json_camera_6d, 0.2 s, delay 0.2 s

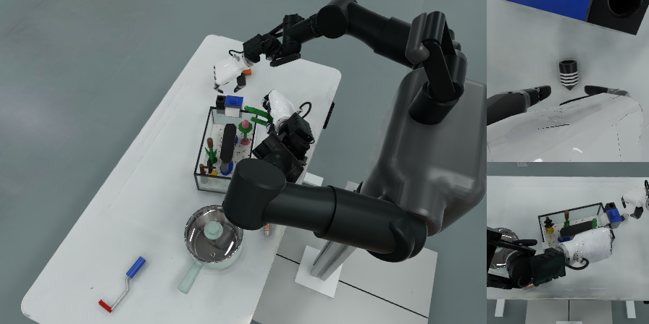R -53 -253 1232, 1 56 83, -100 8 -5, 37, tips -30 95 192, -31 166 205, -32 117 142, -51 122 141, -69 129 139. L 77 -121 990, -35 14 93, 41 -87 29, 14, tips 12 105 198, 12 153 207, 20 115 147, 38 118 146, 56 125 146. Camera 1002, 0 -51 -86
{"right": {"position": [-0.053, -0.253, 1.232], "rotation": [0.096, 0.823, -0.560, -0.995, 0.082, -0.049], "gripper": 0.037, "thumb": [-0.030, 0.095, 0.192], "index": [-0.031, 0.166, 0.205], "middle": [-0.032, 0.117, 0.142], "ring": [-0.051, 0.122, 0.141], "little": [-0.069, 0.129, 0.139]}, "left": {"position": [0.077, -0.121, 0.990], "rotation": [-0.842, -0.479, -0.248, 0.409, -0.867, 0.286], "gripper": 0.014, "thumb": [0.012, 0.105, 0.198], "index": [0.012, 0.153, 0.207], "middle": [0.020, 0.115, 0.147], "ring": [0.038, 0.118, 0.146], "little": [0.056, 0.125, 0.146]}}

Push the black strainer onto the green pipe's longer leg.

{"right": {"position": [-0.052, -0.248, 1.238], "rotation": [0.123, 0.835, -0.536, -0.992, 0.106, -0.061], "gripper": 0.044, "thumb": [-0.030, 0.096, 0.192], "index": [-0.031, 0.165, 0.205], "middle": [-0.032, 0.117, 0.142], "ring": [-0.051, 0.122, 0.141], "little": [-0.069, 0.129, 0.139]}, "left": {"position": [0.077, -0.121, 0.990], "rotation": [-0.842, -0.479, -0.249, 0.409, -0.867, 0.286], "gripper": 0.000, "thumb": [0.012, 0.105, 0.198], "index": [0.012, 0.153, 0.207], "middle": [0.020, 0.115, 0.147], "ring": [0.038, 0.118, 0.146], "little": [0.056, 0.125, 0.146]}}
